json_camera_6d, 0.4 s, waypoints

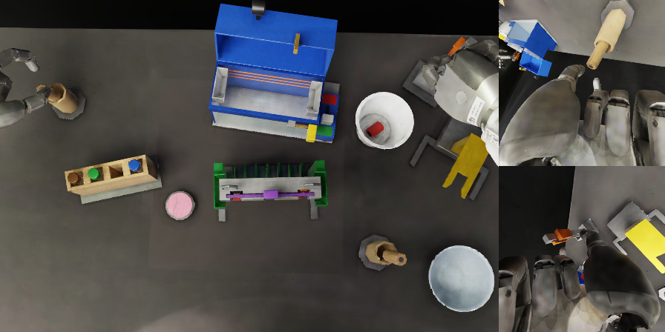R 335 -150 736, 37 -54 76, 78 62 5, 45, tips -57 -59 202, -54 -113 202, -29 -70 100, -9 -76 95, 9 -85 85. L -344 -140 769, 49 -22 84, -45 -89 4, 31, tips -47 77 194, -44 115 194, -23 78 97, -4 79 91, 17 85 83. Camera 866, -1 -16 -99
{"right": {"position": [0.335, -0.150, 0.736], "rotation": [0.497, -0.572, -0.653, 0.783, 0.620, 0.053], "gripper": 0.045, "thumb": [-0.057, -0.059, 0.202], "index": [-0.054, -0.113, 0.202], "middle": [-0.029, -0.070, 0.100], "ring": [-0.009, -0.076, 0.095], "little": [0.009, -0.085, 0.085]}, "left": {"position": [-0.344, -0.140, 0.769], "rotation": [-0.742, 0.399, 0.539, -0.453, -0.891, 0.036], "gripper": 0.031, "thumb": [-0.047, 0.077, 0.194], "index": [-0.044, 0.115, 0.194], "middle": [-0.023, 0.078, 0.097], "ring": [-0.004, 0.079, 0.091], "little": [0.017, 0.085, 0.083]}}

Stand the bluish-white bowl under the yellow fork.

{"right": {"position": [0.365, -0.108, 0.749], "rotation": [0.912, -0.200, -0.357, 0.302, 0.917, 0.259], "gripper": 0.049, "thumb": [-0.057, -0.059, 0.202], "index": [-0.054, -0.113, 0.202], "middle": [-0.029, -0.070, 0.100], "ring": [-0.009, -0.076, 0.095], "little": [0.008, -0.085, 0.085]}, "left": {"position": [-0.345, -0.141, 0.770], "rotation": [-0.744, 0.399, 0.537, -0.453, -0.891, 0.034], "gripper": 0.032, "thumb": [-0.046, 0.078, 0.194], "index": [-0.044, 0.114, 0.194], "middle": [-0.023, 0.078, 0.097], "ring": [-0.004, 0.079, 0.091], "little": [0.017, 0.085, 0.083]}}
